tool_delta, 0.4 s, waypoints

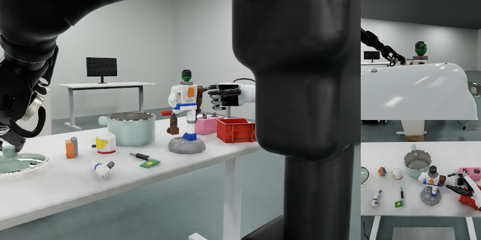R 81 74 910, -84 -34 -42, -45 0 90, 44, tips -68 127 182, -65 184 195, -65 125 142, -84 131 131, -103 137 119. L -413 194 666, 8 51 86, -100 1 9, 31, tips 38 112 195, 41 175 210, 45 124 155, 66 127 146, 87 134 139. Camera 254, 0 18 98, 100 0 0

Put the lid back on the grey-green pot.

R500500500500500500505t500501500i500500500 L495501500500499501469t500500500i500500500
